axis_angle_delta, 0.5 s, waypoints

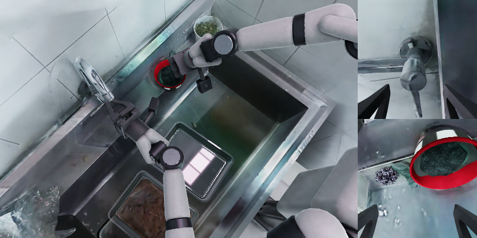R 564 -75 352, 44 -16 -88, 34 94 0, 82. L 608 210 415, 100 0 1, 1 15 -99, 59. Camera 291 272 1086, 20 -23 -95, -75 -66 0

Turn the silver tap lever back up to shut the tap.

right position: 0.0 0.0 0.0; rotation: -0.84 0.18 0.51 0.1; gripper: 8.3
left position: 2.6 -0.2 0.9; rotation: -0.58 -0.73 0.36 0.8; gripper: 2.2
